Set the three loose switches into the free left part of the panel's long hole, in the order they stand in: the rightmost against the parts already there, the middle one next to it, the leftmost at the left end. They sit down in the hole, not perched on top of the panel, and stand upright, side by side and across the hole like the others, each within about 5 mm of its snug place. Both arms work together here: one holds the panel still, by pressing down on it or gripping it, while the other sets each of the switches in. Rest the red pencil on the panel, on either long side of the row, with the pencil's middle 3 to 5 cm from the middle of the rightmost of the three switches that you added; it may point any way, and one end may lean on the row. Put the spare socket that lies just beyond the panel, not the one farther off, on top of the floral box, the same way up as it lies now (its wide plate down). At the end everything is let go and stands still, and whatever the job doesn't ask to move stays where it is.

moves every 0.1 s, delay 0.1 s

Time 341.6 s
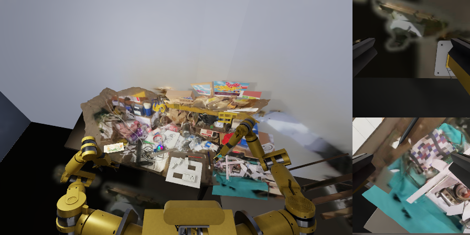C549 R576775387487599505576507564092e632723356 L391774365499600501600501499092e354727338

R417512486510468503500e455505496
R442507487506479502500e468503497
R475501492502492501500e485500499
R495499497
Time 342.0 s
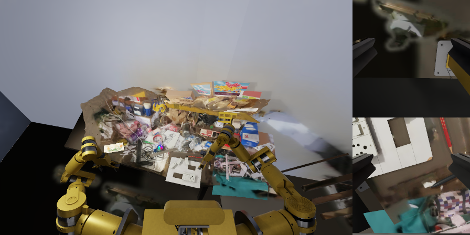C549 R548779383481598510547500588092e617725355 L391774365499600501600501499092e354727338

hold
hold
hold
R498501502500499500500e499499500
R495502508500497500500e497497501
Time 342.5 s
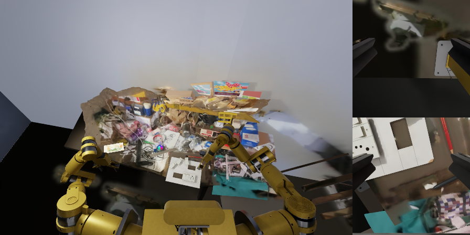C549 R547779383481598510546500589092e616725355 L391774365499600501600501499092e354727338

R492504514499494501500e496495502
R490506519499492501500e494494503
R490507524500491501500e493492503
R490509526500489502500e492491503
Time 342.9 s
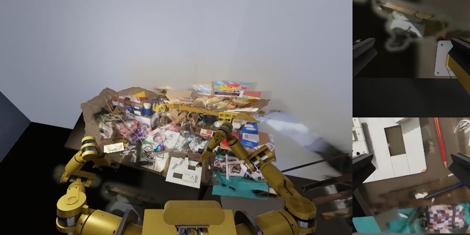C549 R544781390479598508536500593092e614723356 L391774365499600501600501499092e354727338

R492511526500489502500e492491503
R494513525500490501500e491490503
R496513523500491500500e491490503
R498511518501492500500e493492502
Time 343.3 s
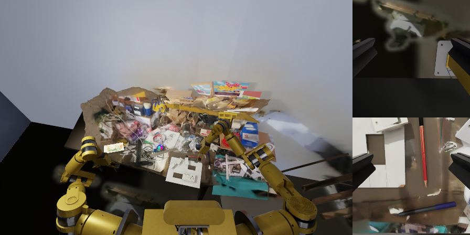C549 R541787401476597504520500598092e611719357 L391774365499600501600501499092e354727338

R500509513501494501500e496495501
R500506507500497500500e498497501
R500502502e498497501
hold
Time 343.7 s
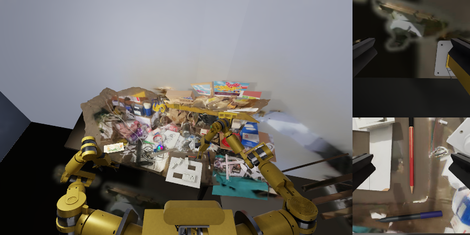C549 R541790406476597503513500599092e610717357 L391774365499600501600501499092e354727338

hold
hold
hold
R500503500500500500460
R499507499500499500460
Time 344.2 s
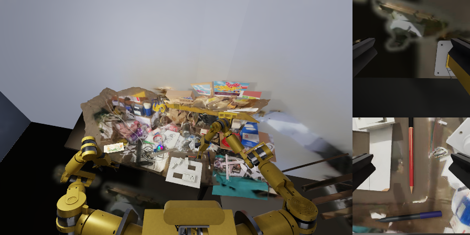C549 R540790406476597504513499599087e609717358 L391774365499600501600501499092e354727338

R499508498500499500460
R499508498500500500466
R500508499499500500483
R500507499499500500494
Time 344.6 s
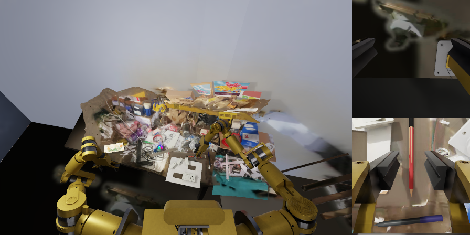C549 R540793406476597504512499599031e609718357 L391774365499600501600501499092e354727338

R499503499
R499503499
R499504500
R500504500
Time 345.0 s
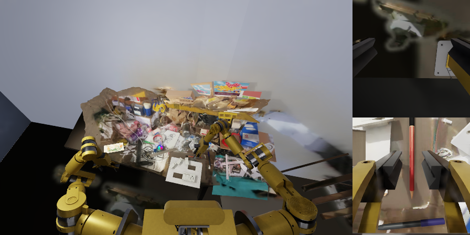C549 R540794406476597503512500599028e609718357 L391774365499600501600501499092e354727338

R500504500
R499504499
R499503499
R500503500
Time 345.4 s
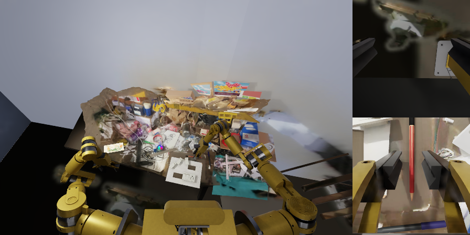C549 R539796406475597503512500599028e609719356 L391774365499600501600501499092e354727338

R500503500
R500503499
R500503500
R500503500
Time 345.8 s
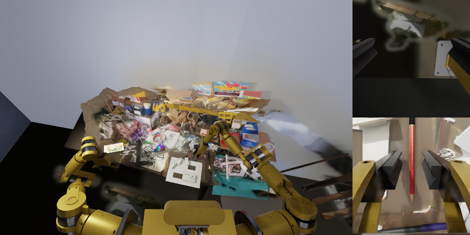C549 R539797406475597503512500599028e608719356 L391774365499600501600501499092e354727338

R499503499
R499503500
R500503499
R500502499
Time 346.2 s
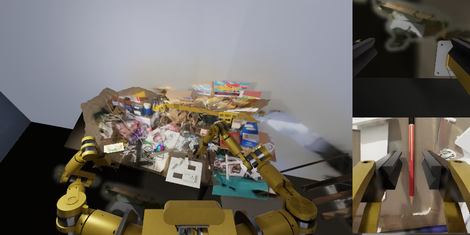C549 R539798406476597503512500599028e608720356 L391774365499600501600501499092e354727338

R500503500
R499502500
hold
hold
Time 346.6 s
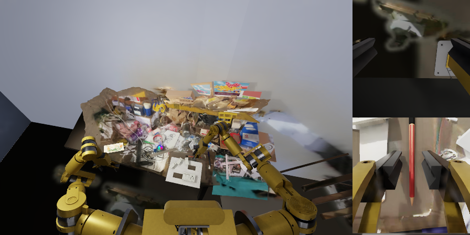C549 R539799406475597503512500599028e608720356 L391774365499600501600501499092e354727338

hold
hold
R500501500500500500478
R500501500500500500478
R500500500500500500488
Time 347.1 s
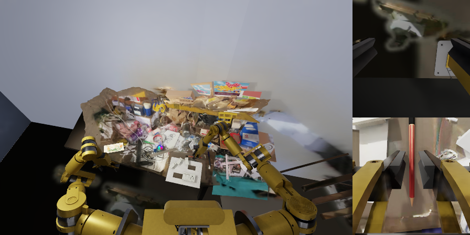C549 R539799406475597503512500599012e608720356 L391774365499600501600501499092e354727338

hold
hold
hold
R501494501500500500506
R501488502
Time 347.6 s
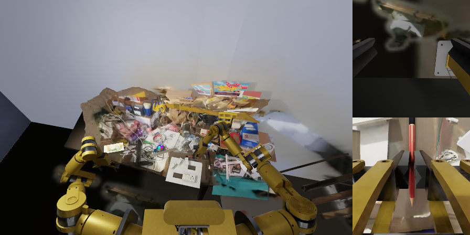C549 R539799406475597503512500599006e608719356 L391774365499600501600501499092e354727338

R500470502
R499454501
R499470503
R499491503
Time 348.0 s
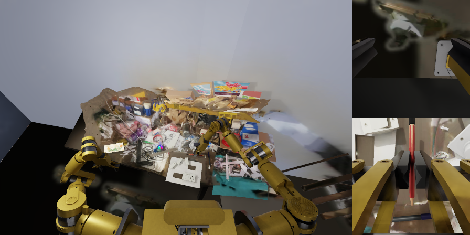C549 R539787406476597503511500599006e607715358 L391774365499600501600501499092e354727338

hold
hold
R496500496e499502499
R484501485501501500500e495505497
R469502468501501499500e489508494
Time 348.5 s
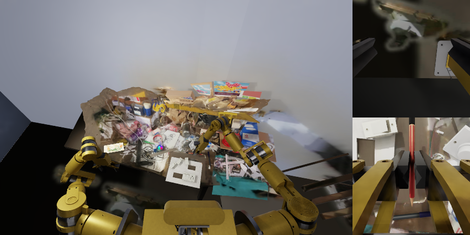C549 R537785405475597504513499599006e607714358 L391774365499600501600501499092e354727338

R459503452e482509492
R454504439e480510489
R455504430e480511488
R460504427e480510488
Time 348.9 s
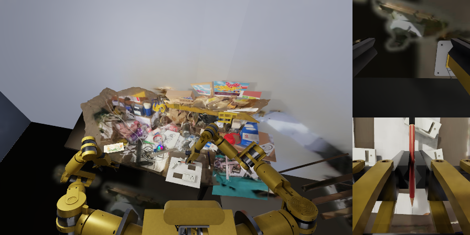C549 R520786384476597505515499599006e601718355 L391774365499600501600501499092e354727338

R469504431e482508489
R478503443499498501500e487506491
R488501465e492504495
R495500486e496501498
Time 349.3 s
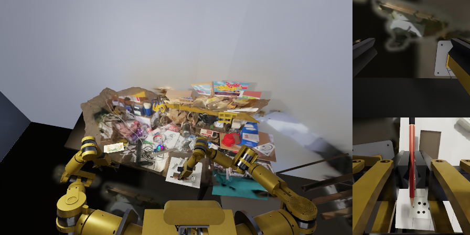C549 R508788358475597503513500599006e594721351 L391774365499600501600501499092e354727338

R499500497
hold
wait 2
R499504500
R499507501
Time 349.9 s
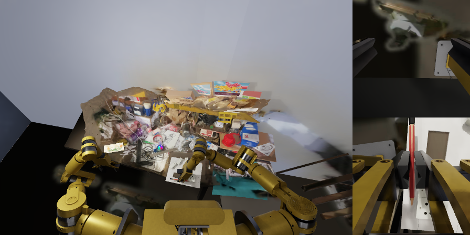C549 R508788356475597503513500599006e594721350 L391774365499600501600501499092e354727338

R500508501
R500508500
R500507500
R500506500
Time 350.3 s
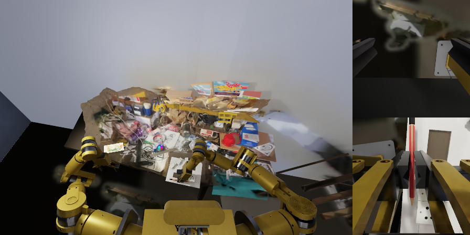C549 R508791357475597503513500599006e594723350 L391774365499600501600501499092e354727338

R500505500
R500505500
R500505500
R500504500
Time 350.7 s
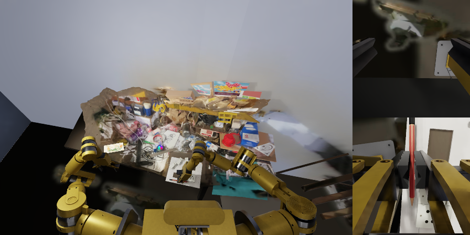C549 R507793357475597503513500599006e594724349 L391774365499600501600501499092e354727338

R500503500
R500503500
R500503500
R500503501
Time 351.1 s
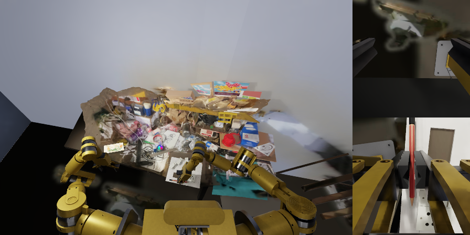C549 R507794357475597503513500599006e594724349 L391774365499600501600501499092e354727338

R500503500
R500503500
R500503500
R500503500
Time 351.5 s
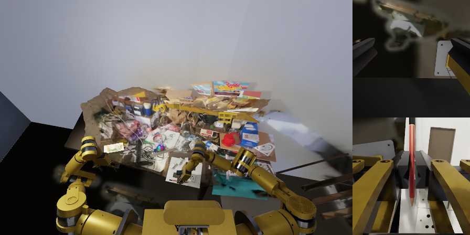C549 R507796357475597503513500599006e594725349 L391774365499600501600501499092e354727338

R500502500
R500502500
R500503500
R500503500
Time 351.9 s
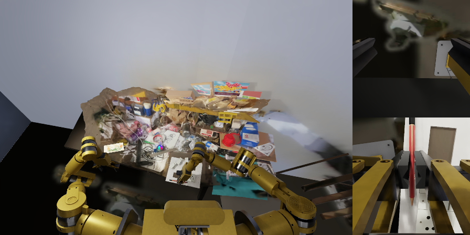C549 R507797357475597503513500599006e594725348 L391774365499600501600501499092e354727338

R500502500
hold
hold
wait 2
R500499501501500500540
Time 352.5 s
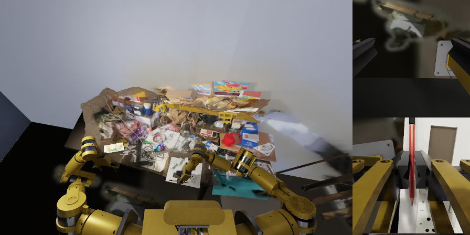C549 R507797357475597503513500599006e594725348 L391774365499600501600501499092e354727338

R500497501501499500540
R500494500500500500540
R499491500500501500535
R499479500500500500523
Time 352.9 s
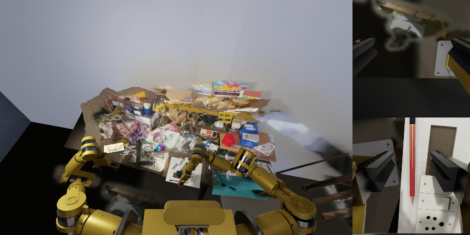C549 R507796357476597503513500599054e594725349 L391774365499600501600501499092e354727338

R499469501500500501511
R498480503
R499494502
hold
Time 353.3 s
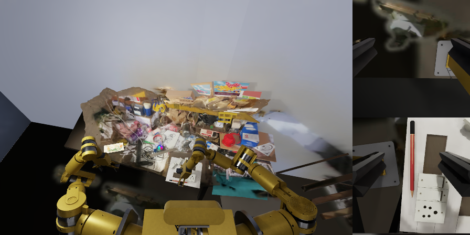C549 R507788357475597503513500599071e593721350 L391774365499600501600501499092e354727338

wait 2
R501500504e500499501
R504501512500498500500e503498503
R508502521500496500500e507496505
R513503531499497500500e511494507
